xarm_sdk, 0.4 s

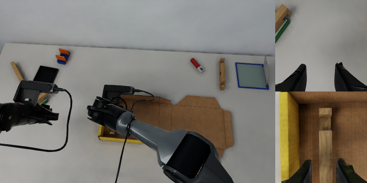R 315 74 52, 34 -1 -94, -2 -100 0, 25. L 264 273 160, 42 -3 -91, -9 -100 0, 30. Camera 14 -31 821, 45 3 -89, 6 -100 0
right.set_servo_cartesian([314.6, 74.1, 51.8, 179.9, -20.0, -1.1])
right.set_gripper_position(215)
left.set_servo_cartesian([264.3, 272.8, 160.2, -179.7, -24.6, -5.3])
left.set_gripper_position(255)

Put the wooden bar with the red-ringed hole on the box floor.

right.set_servo_cartesian([364.6, 28.3, 83.2, 179.5, -18.4, -1.5])
right.set_gripper_position(270)
left.set_servo_cartesian([264.4, 272.6, 160.4, -179.7, -24.6, -5.4])
left.set_gripper_position(258)
